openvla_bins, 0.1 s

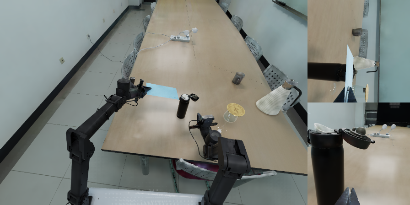R 287 80 873, -16 -80 58, 99 -11 12, 0. L -26 -82 829, 77 -28 58, 30 -65 -70, 1. Camera 860, 1 -66 -75

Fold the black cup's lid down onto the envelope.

128 128 128 128 128 128 0 135 127 129 128 127 130 0
